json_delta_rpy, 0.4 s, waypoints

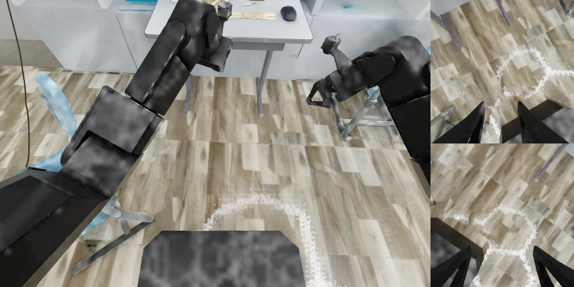R 587 -255 87, 36 24 -90, 55 -83 0, 76. L 664 25 117, 39 -22 -89, -50 -87 -1, 40. Base. Camera 217 26 461, 50 0 -86, 0 -100 0

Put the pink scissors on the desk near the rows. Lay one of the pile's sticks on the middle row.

{"right": {"position": {"x": 0.9, "y": 0.4, "z": 5.6}, "rotation": {"roll": 0.2, "pitch": 0.8, "yaw": 0.9}, "grip": 0.75}, "left": {"position": {"x": 0.9, "y": -10.6, "z": 5.7}, "rotation": {"roll": -0.3, "pitch": 0.9, "yaw": -1.6}, "grip": 0.39}}
